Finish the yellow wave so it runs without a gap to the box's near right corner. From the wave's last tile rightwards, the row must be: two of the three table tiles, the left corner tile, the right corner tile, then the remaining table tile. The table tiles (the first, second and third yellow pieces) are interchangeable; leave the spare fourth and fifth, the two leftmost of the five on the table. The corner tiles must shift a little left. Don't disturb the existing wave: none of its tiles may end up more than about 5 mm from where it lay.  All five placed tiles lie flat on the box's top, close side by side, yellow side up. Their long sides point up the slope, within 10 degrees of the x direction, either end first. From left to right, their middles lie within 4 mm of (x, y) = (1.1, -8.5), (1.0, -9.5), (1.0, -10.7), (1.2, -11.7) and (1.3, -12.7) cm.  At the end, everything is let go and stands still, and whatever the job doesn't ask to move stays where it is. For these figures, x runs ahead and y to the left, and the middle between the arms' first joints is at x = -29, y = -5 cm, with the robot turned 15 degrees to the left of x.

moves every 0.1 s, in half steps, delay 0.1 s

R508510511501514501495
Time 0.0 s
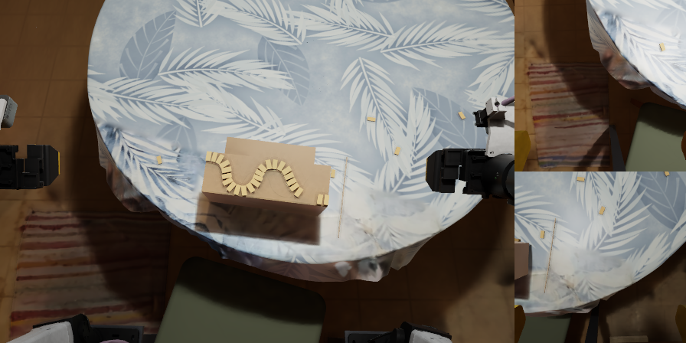C568 R585651313502589546600499499094 L407652316499589545600502498094

R515520524501528501495
R528532543503534503495
R535542553503536503495
R538546553500534503495
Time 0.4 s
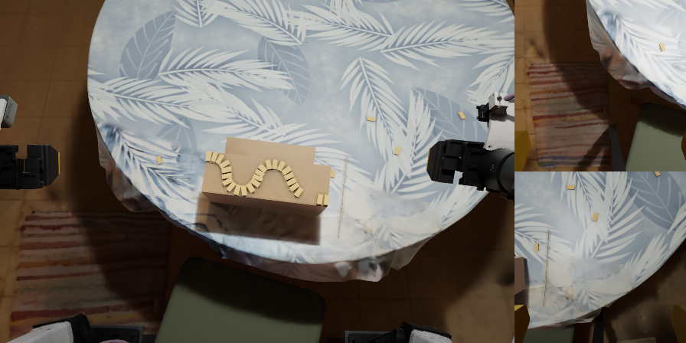C568 R588656319507588547599500486086 L407652316499589545600502498094

R539548551500534503495
R541546555501532501495
R542548557501532501495
R535536538499524501495
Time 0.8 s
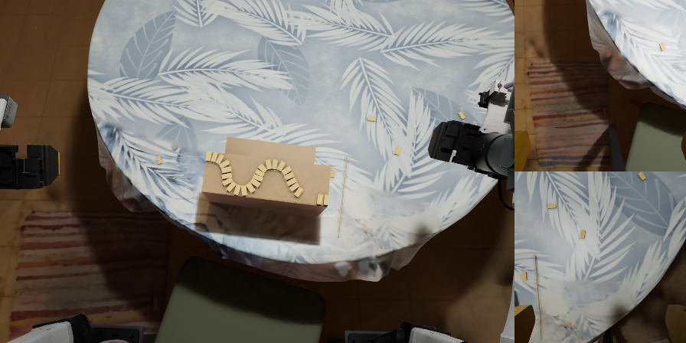C568 R592663328512588546596501474080 L407652316499589545600502498094

R536536537499526501495
R541536547503528500495
R546544558503532500495
R536538537500524500495
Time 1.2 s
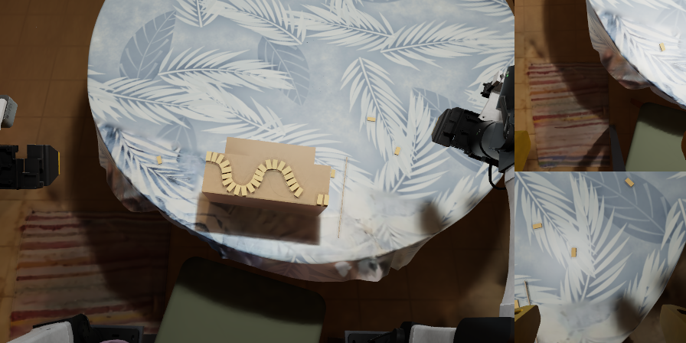C568 R597669336517588545593502462073 L407652316499589545600502498094

R538538538501526501495
R542532546504528501495
R548544557503530500495
R538530544503524500495
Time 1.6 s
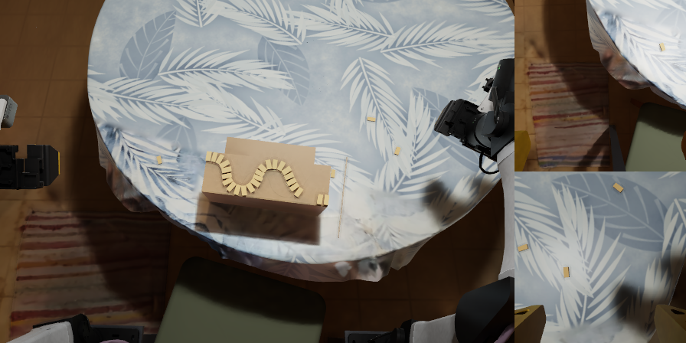C568 R603680343521589540587502450066 L407652316499589545600502498094

R541516550507526499495
R546508558511528497495
R553518571511532497495
R542516551507526499495
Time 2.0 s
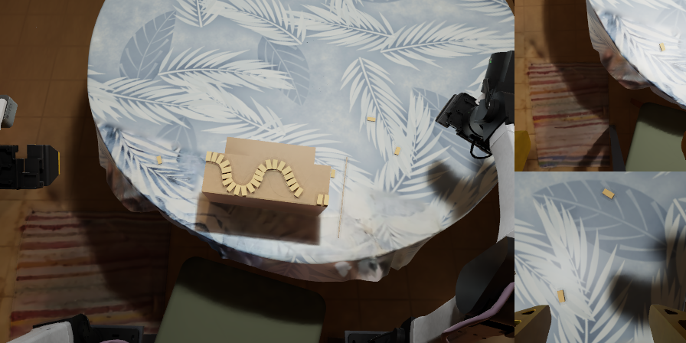C568 R608687351525589538580503440059 L407652316499589545600502498094

R542516551507526499495
R548512560511528497495
R553520571511532497495
R545518551509526497495
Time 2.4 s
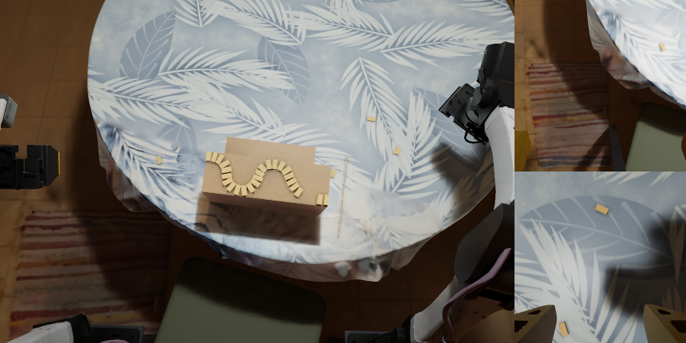C568 R613693359529589535572504431052 L407652316499589545600502498094

R543520550507526496495
R549518558510528496495
R553526568510532496495
R543522547506526497495
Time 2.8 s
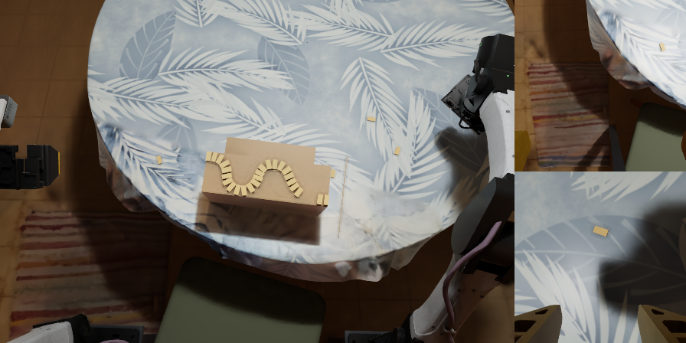C568 R617699366532589533565504424046 L407652316499589545600502498094

R541530541506526497495
R542532543506528497495
R545540548509530497500
R538536536506526497500
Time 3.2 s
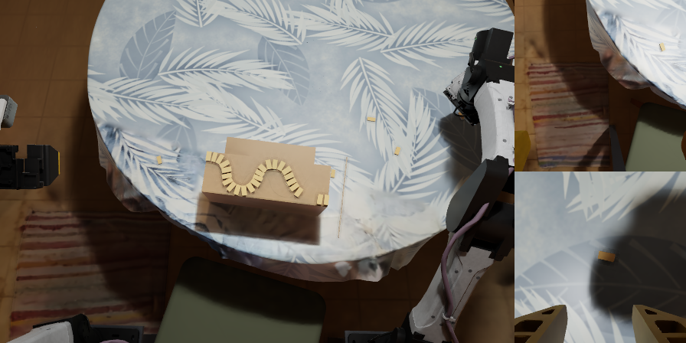C568 R622707375536588529554506416039 L407652316499589545600502498094

R531534523504526499500
R528524520506526497500
R527520519506524497500
R524520516504522496500
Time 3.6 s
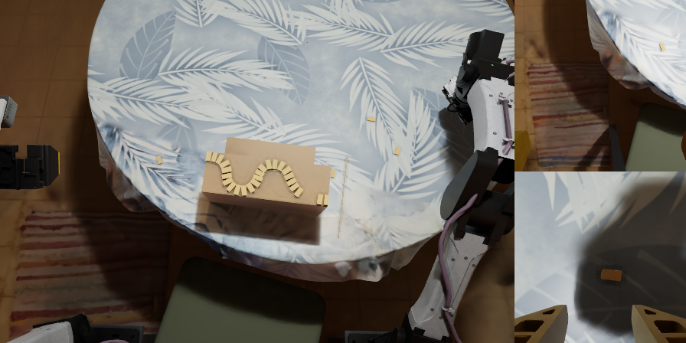C568 R625714377539589526545506411039 L407652316499589545600502498094

R521518513504520496500
R517510511504516496500
R514506509504516496500
R513506507504518496500
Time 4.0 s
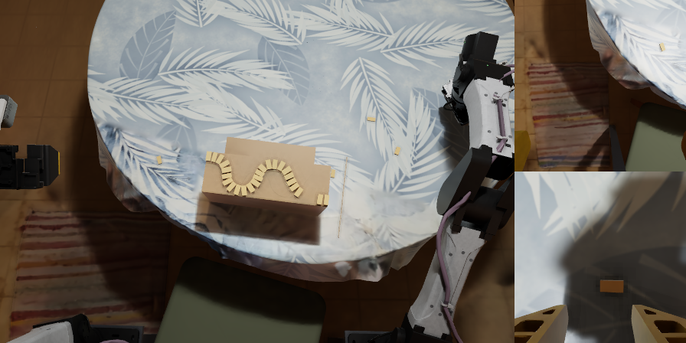C568 R626718378540589523538507408039 L407652316499589545600502498094

R513508507503522497500
R511512506503524497500
R511510509504522496500
R511504506504516496500
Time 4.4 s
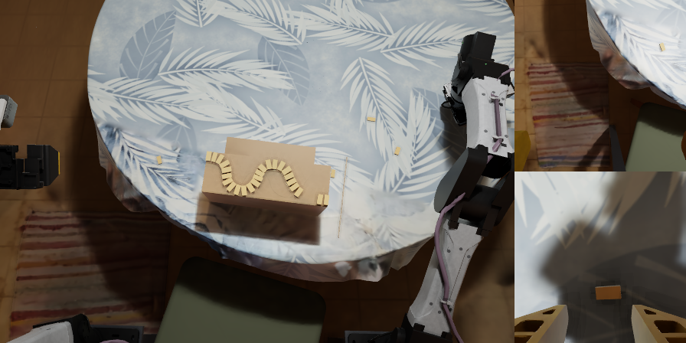C568 R627720378542589519529507405039 L407652316499589545600502498094

R508496509504508496500
R507492507504504496500
R507492507503504494500
R507494507503502494500
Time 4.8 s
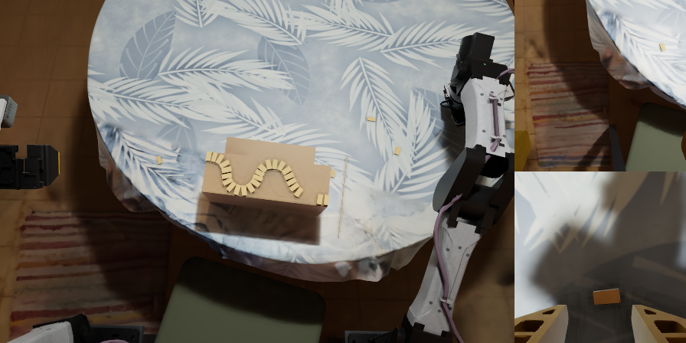C568 R628721378543589518525507404039 L407652316499589545600502498094

R507494507503502494500
R504494507
R503496506
R501498504
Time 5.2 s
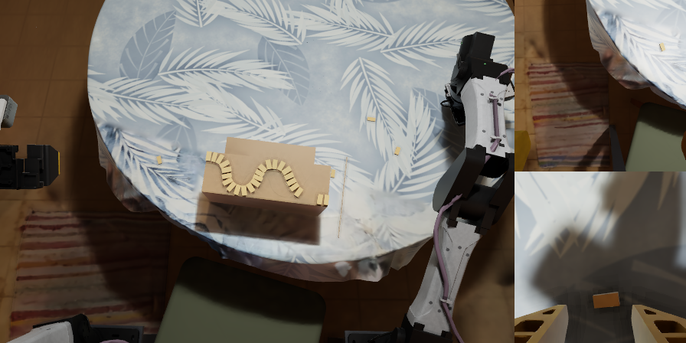C568 R628720378544588518524507403039 L407652316499589545600502498094

hold
hold
hold
hold
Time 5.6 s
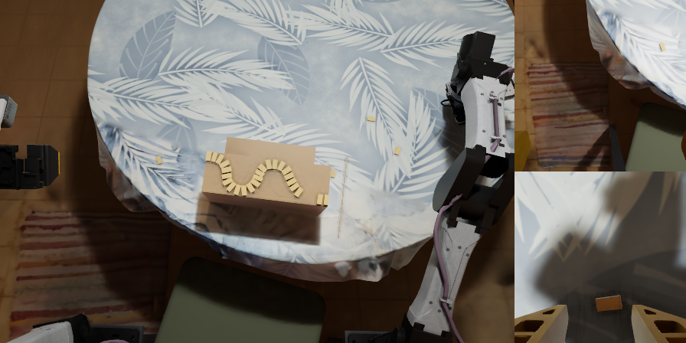C568 R629720379545587519524508403039 L407652316499589545600502498094

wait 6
R499510496493492499500
R500514494487484498500
R500518494482478496500
R501524493480474494500
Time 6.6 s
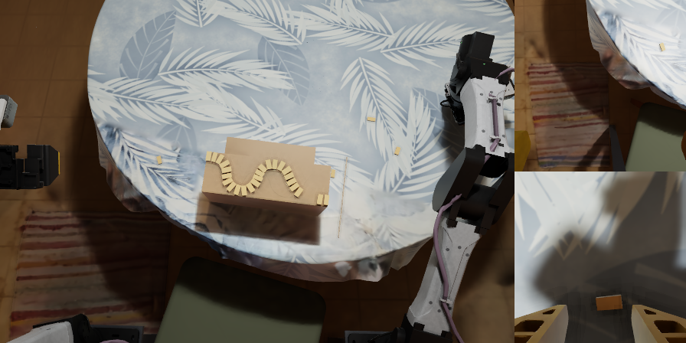C568 R629721379545587518527506404039 L407652316499589545600502498094

R500520494483480494500
R501510496489486497500
R501514496492492497500
R501518496492494500500
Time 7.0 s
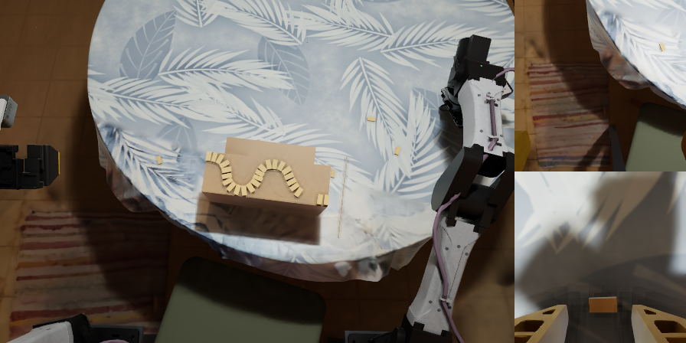C568 R628724378545588516535499406039 L407652316499589545600502498094

R500520494492496500500
R500520494492496500500
R500512497494496500500
R501504499
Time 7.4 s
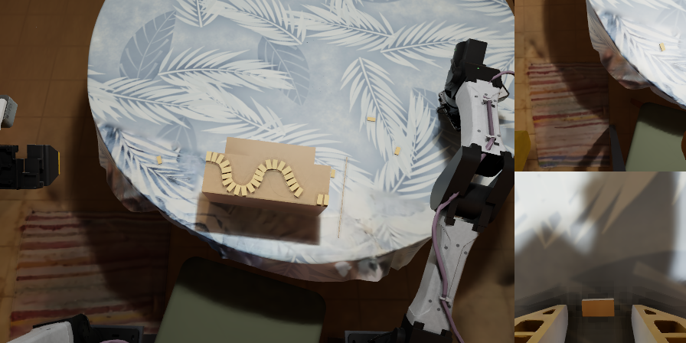C568 R628727377545588514536497407039 L407652316499589545600502498094

R501504499
R501504499497496500495
R501504499497496500495
R501504499497496500495
R501504499497498500495
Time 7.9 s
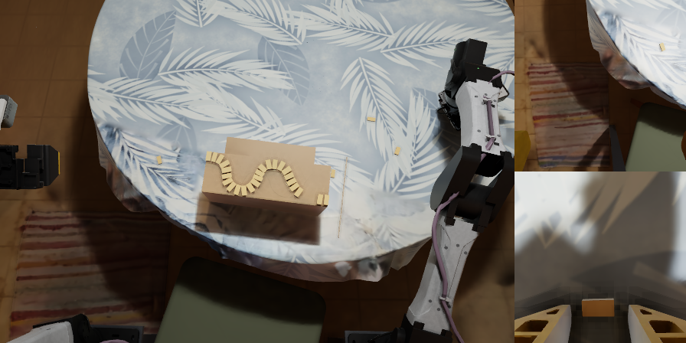C568 R628727377545588514536497407034 L407652316499589545600502498094

R501504499497498500495
R501504499497498500495
R501504499497500500495
R501504499497500500495
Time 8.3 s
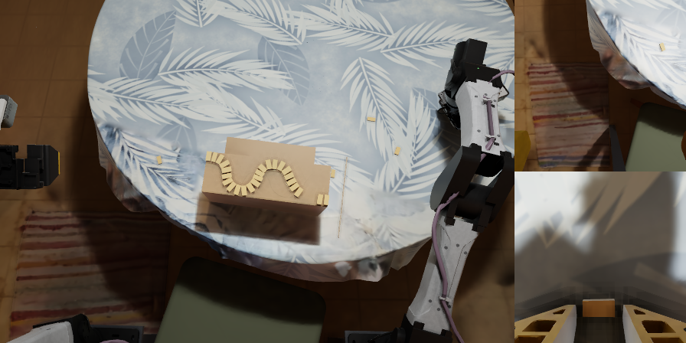C568 R628727377545588514537496407026 L407652316499589545600502498094

R501504499500500500495
R501504499500500500495
R500504494499500501495
R500504494499500501495
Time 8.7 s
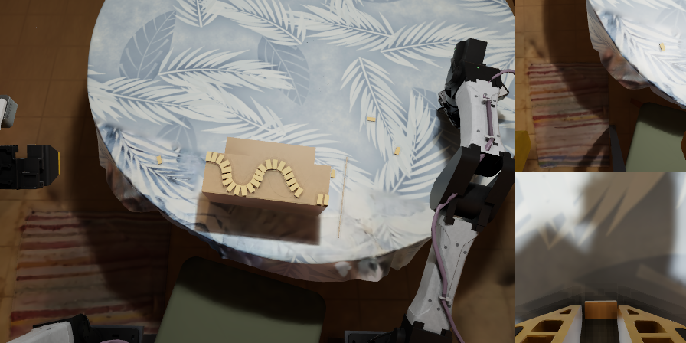C568 R628727378545588514537496407019 L407652316499589545600502498094

R500504494499500501495
R499504496499500501495
R499504496499500501495
R499504496499500501495
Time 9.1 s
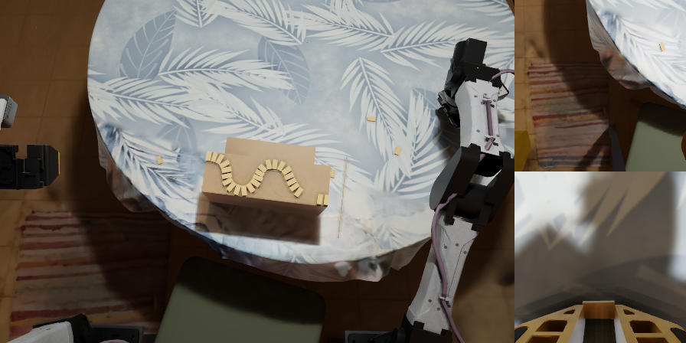C568 R628727378545588514537496407017 L407652316499589545600502498094

R499504496499500501508
R499504496
R497504497
R497504497
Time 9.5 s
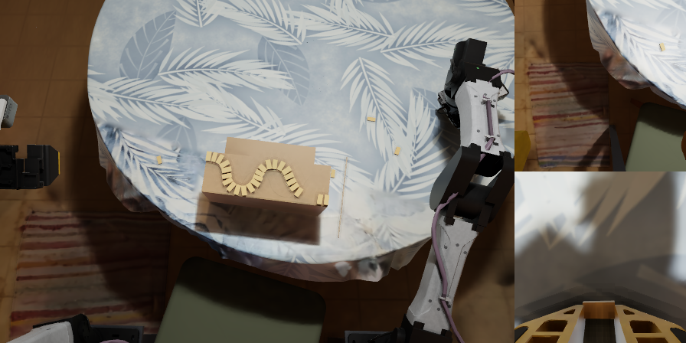C568 R628727378545588515537496407017 L407652316499589545600502498094

R497504497
hold
hold
hold
R500486503503500500500
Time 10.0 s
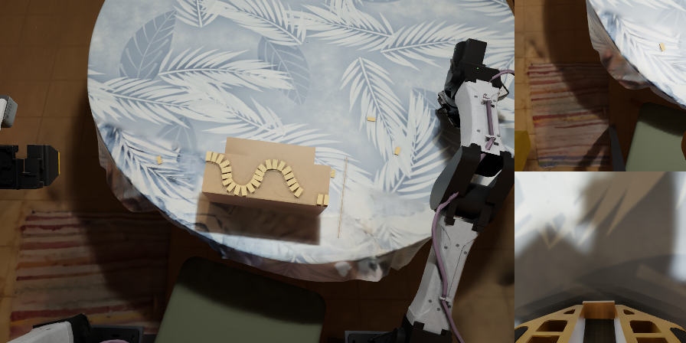C568 R628727378545588515537496407017 L407652316499589545600502498094

R500470506506500500500
R500458508507500499500
R501446510511500497500
R496432507511484494500
R490416504513468493500
R469400494513454493500
R449382488514448492500
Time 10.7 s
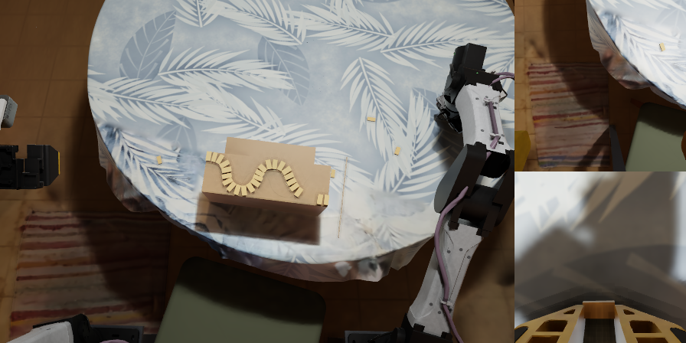C568 R626727373543589517547494412017 L407652316499589545600502498094

R441372488518448490500
R434370492523448489500
R439386501521456490500
R439398495518458490500
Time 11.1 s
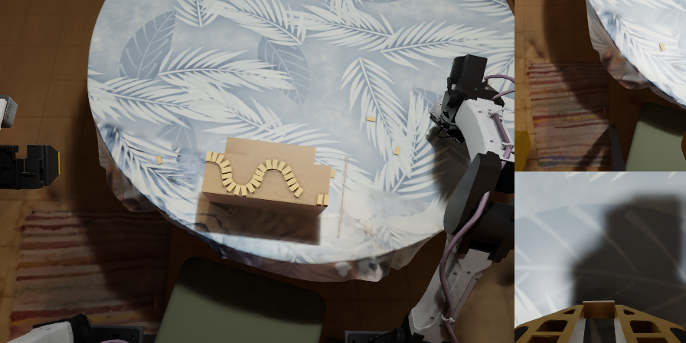C568 R616717366538588529568495426017 L407652316499589545600502498094

R439404492518458490500
R445406495518462490500
R442396498521462490500
R438396497523460492500
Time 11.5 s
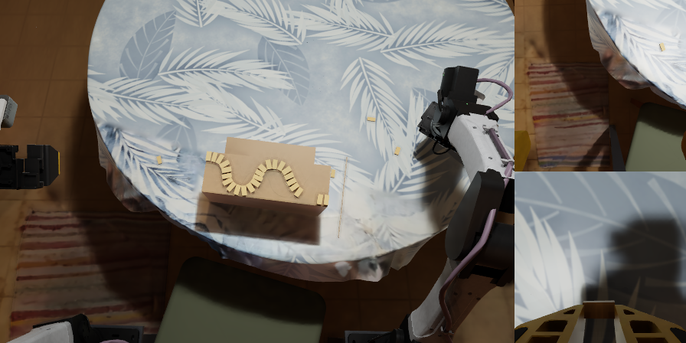C568 R608714361533588534579494439017 L407652316499589545600502498094

R443402497521464493500
R441402497524462493500
R436402492524460493500
R441408494521462493500
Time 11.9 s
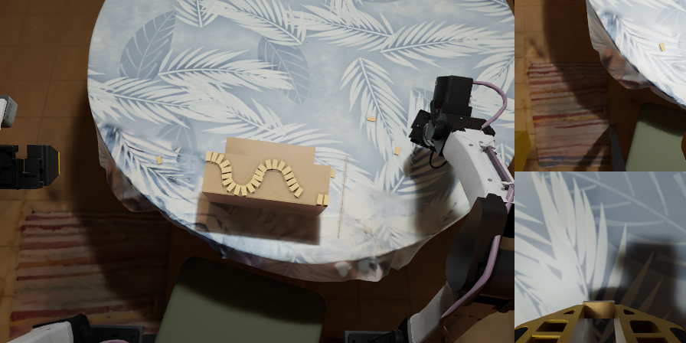C568 R597708354526587542590493457017 L407652316499589545600502498094

R436404495523460495500
R435406491523460495500
R439412492523462495500
R435410491523462495500
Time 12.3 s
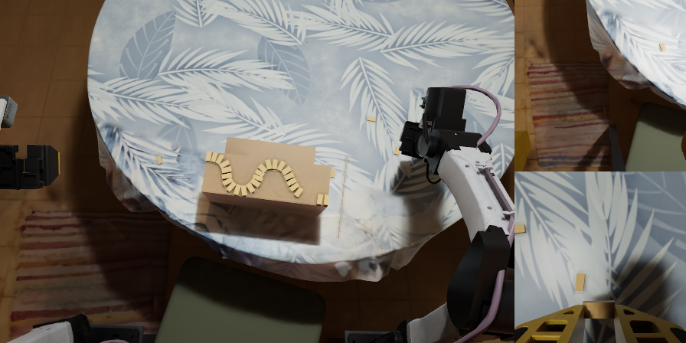C568 R588702348519586548597493475017 L407652316499589545600502498094

R432412485520460494500
R436416487520464494500
R436416484520462494500
R434416478518460496500
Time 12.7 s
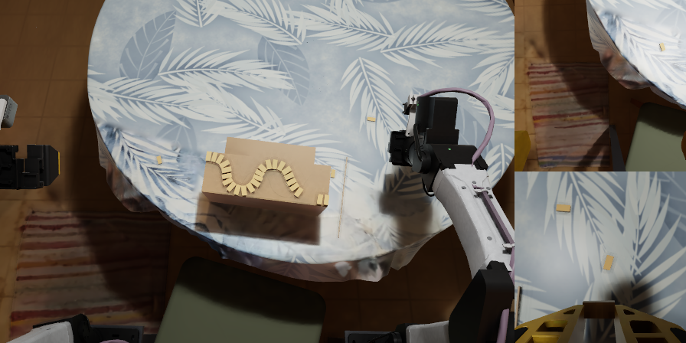C568 R578696344511584553599491493017 L407652316499589545600502498094

R438422480517462497500
R434418481520462497500
R429420477520460497500
R434424478518464499500
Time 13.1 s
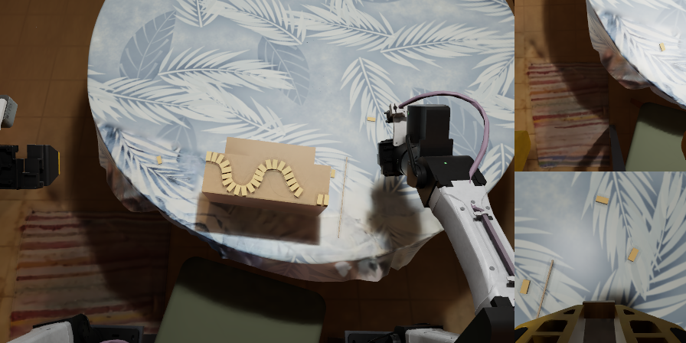C568 R570692338503584554599489510017 L407652316499589545600502498094

R432424477518462499500
R430426471518460499500
R435430474517464500500
R431432473518462502500
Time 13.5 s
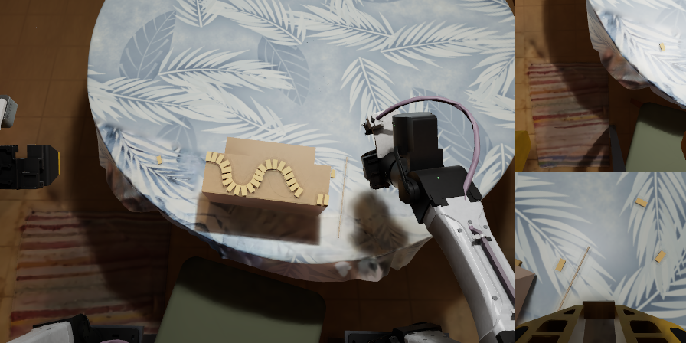C568 R558687331493584554594487532017 L407652316499589545600502498094

R427436468517460500500
R431440470517464500500
R430444468518462502500
R428452464518460502500
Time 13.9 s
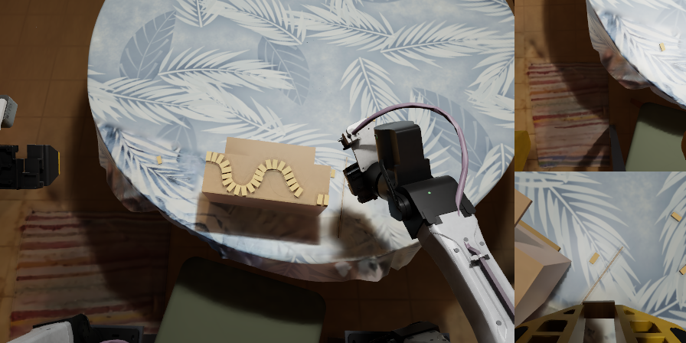C568 R548684325484583553586485549017 L407652316499589545600502498094

R439456470516466502500
R439458470516462502500
R442460473516462502500
R448462476516466504500
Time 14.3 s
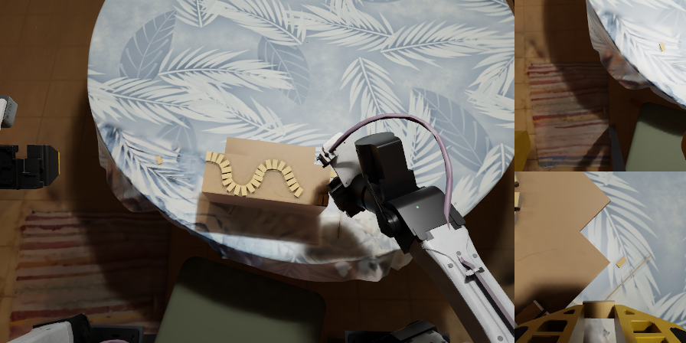C568 R540684320477583550576483563017 L407652316499589545600502498094

R455462480516466504500
R458462483516466504500
R458460486516466504500
R465458490514472506500
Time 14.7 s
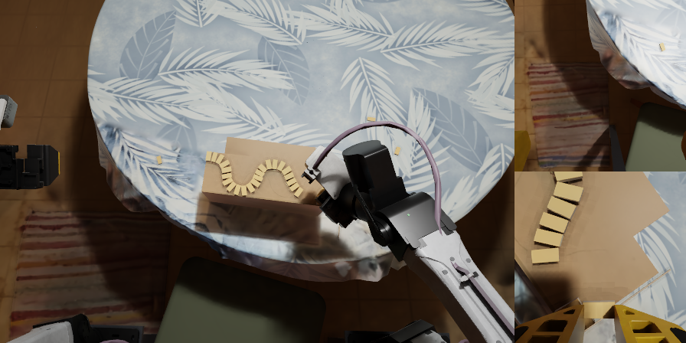C568 R534686316470584546564482575017 L407652316499589545600502498094

R470460493514472506500
R472462494514472506500
R470466496514470506500
R470468496514470506500
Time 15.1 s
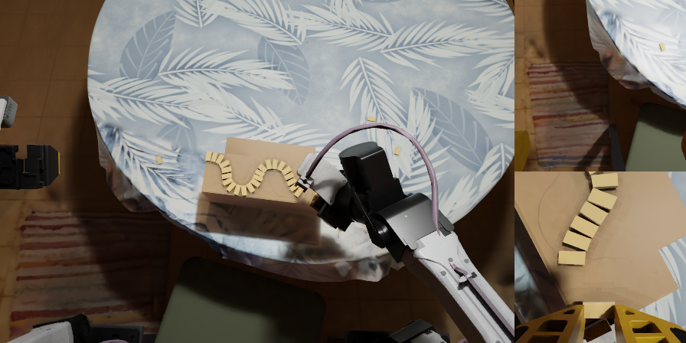C568 R531686314464583542553480583017 L407652316499589545600502498094

R472472494513460504500
R472474497511452503500
R475472500510462504500
R480462508513474507500
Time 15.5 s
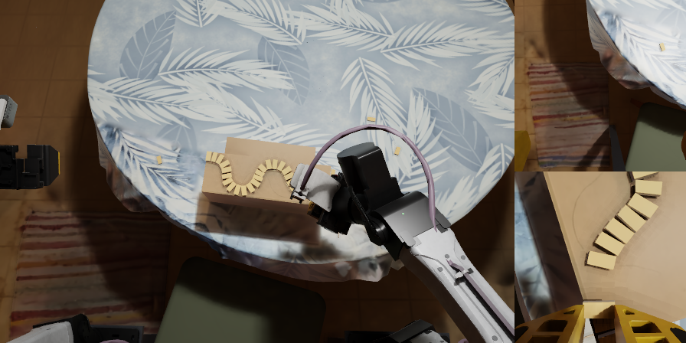C568 R529688311460585534538481591017 L407652316499589545600502498094

R483450514515486510500
R486448517515494510500
R487450518515496510500
R487450518515498510500
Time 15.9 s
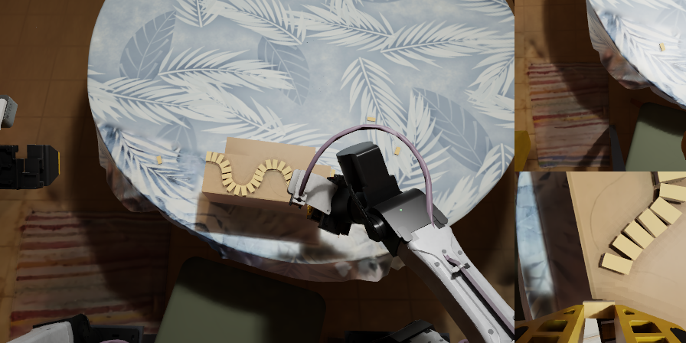C568 R528689310457585531530481593017 L407652316499589545600502498094

R489454517513498510500
R493462513510500507500
R496474507508500506500
R499486504506500503500
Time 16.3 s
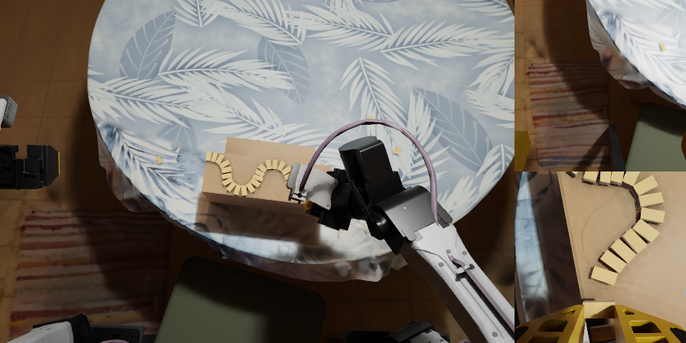C568 R526684312454582534530478593017 L407652316499589545600502498094

R500494503
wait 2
R499510504497502497500
R499520507494502497500
R499522507494502497500
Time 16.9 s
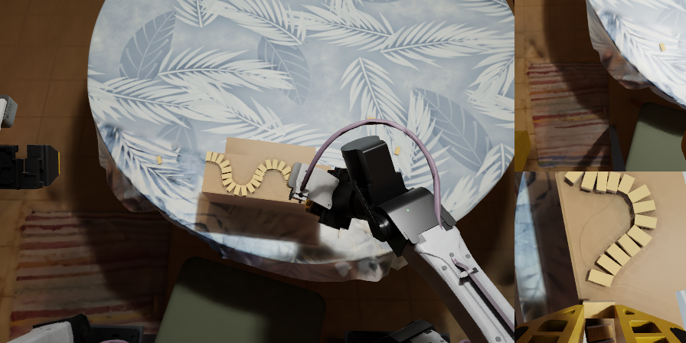C568 R526683312453581536530477592017 L407652316499589545600502498094

R497528508492502497500
R499530507490502496500
R499532504489502494500
R499526504492502497500
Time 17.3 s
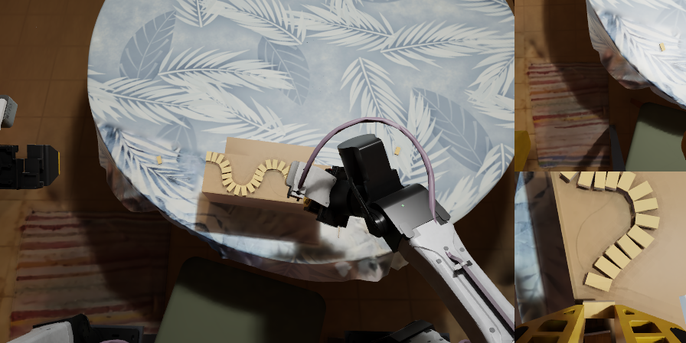C568 R526686313454582534530479593017 L407652316499589545600502498094

R500524503492502497500
R500526503492502497500
R499526501492502497500
R496524501490502499500
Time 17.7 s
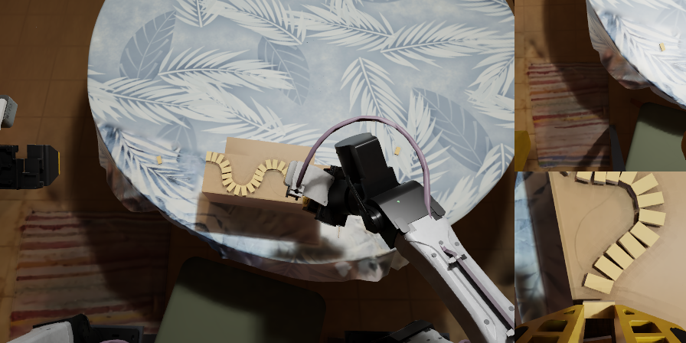C568 R525687314455583532530480593017 L407652316499589545600502498094

R497520500492502500500
R497520500493502499500
R499516499493502499500
R499516499493502499500
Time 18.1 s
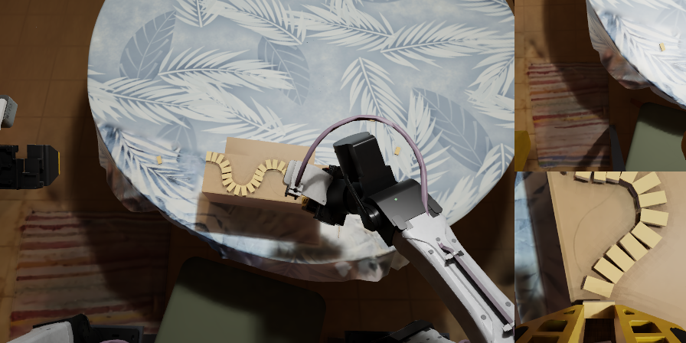C568 R525688314454583532530481593017 L407652316499589545600502498094

R499516499493502499500
R499516499493502499500
R499512499494502500500
R500508497
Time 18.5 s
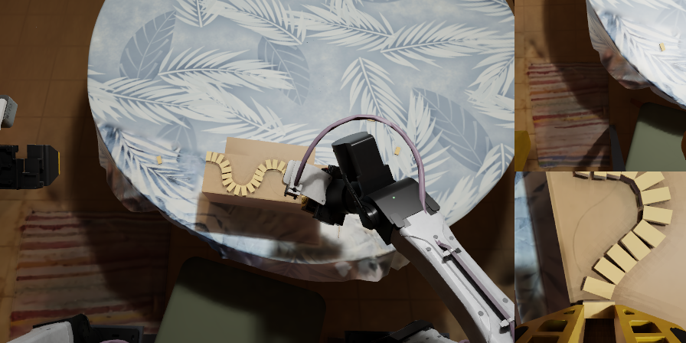C568 R525689314455584531530482594017 L407652316499589545600502498094

R500504497
R500504497
R500504497
R500504497
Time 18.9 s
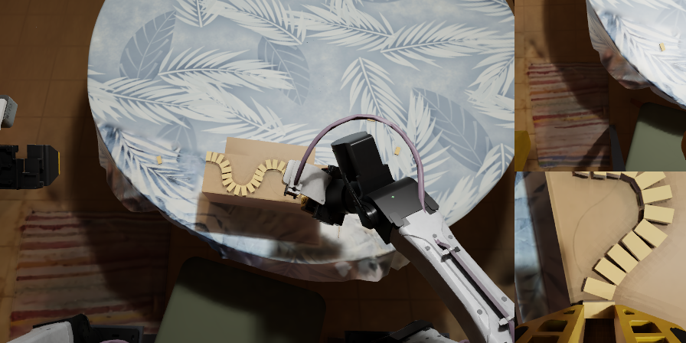C568 R525689314455584530531483594017 L407652316499589545600502498094

R501504499
R501504499
R501504499
R501504499
R501504499
R501504499
R503490497503500500500
R501476496508500503500
R501472496508500503500
R503468494511500503500
R501472496508500503500
R501478496508500503500
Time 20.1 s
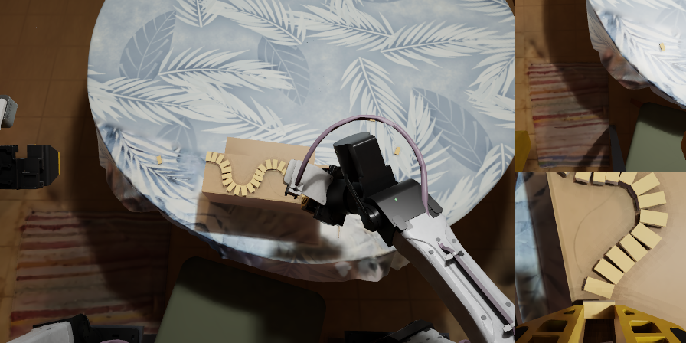C568 R525687314454582532531481593017 L407652316499589545600502498094

R501482496507500501500
R501484496
R503486497
R503488497
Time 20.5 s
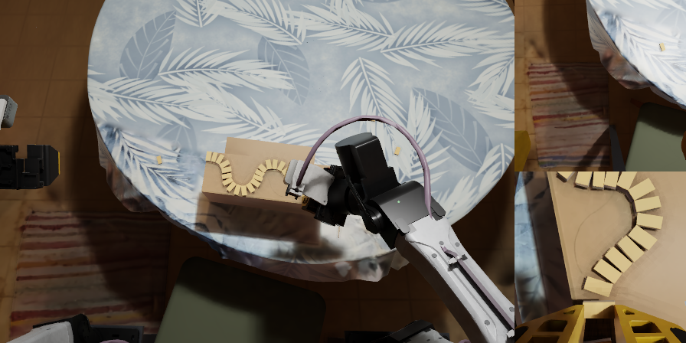C568 R525686314453582533531480593017 L407652316499589545600502498094

R501488496
R501490496
R501496499
hold
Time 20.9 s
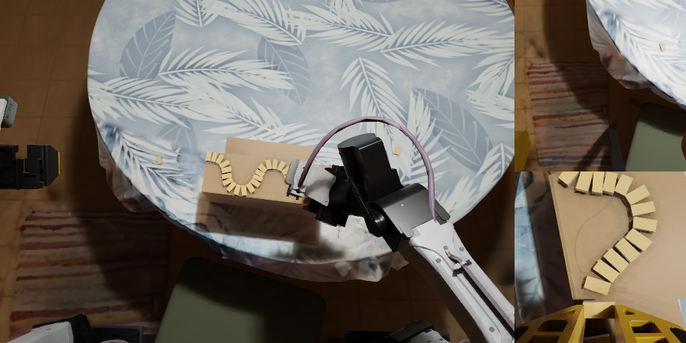C568 R525685314453581535531479592017 L407652316499589545600502498094

R503504500
hold
hold
hold
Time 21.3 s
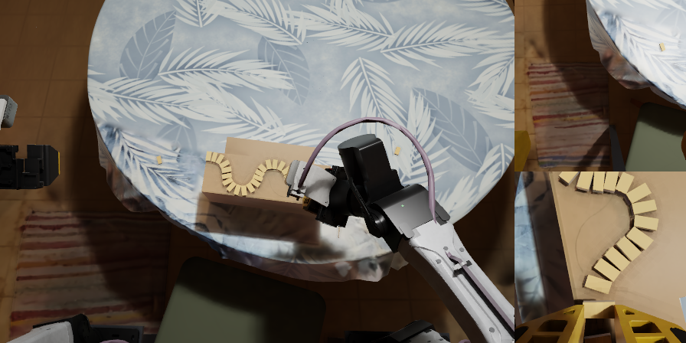C568 R525685314453581535532479592017 L407652316499589545600502498094

hold
R501508501497500497500
R501516501496500496500
R501516501496500496500
R501522501493500496500
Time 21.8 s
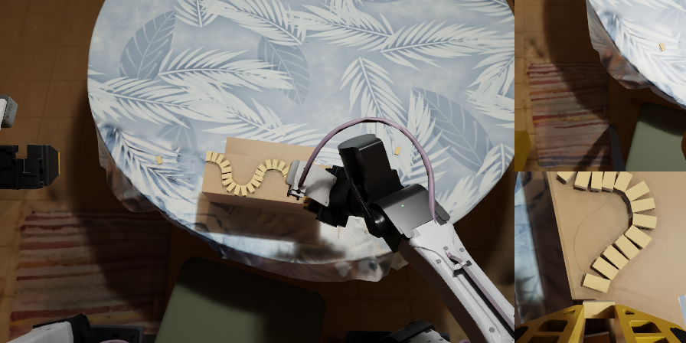C568 R526685314454581535532478592017 L407652316499589545600502498094

R503526500492500494500
R501528499492500494500
R501526499492498494500
R500526500490498496500
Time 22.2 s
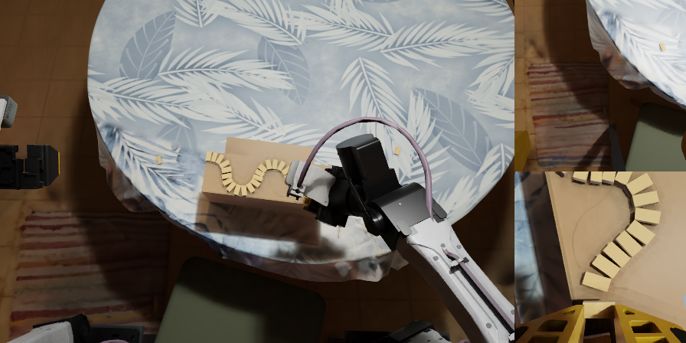C568 R526687314455582534532479592017 L407652316499589545600502498094

R497524500492498497500
R493520501492498500500
R494514500493498501500
R494512500494498500500
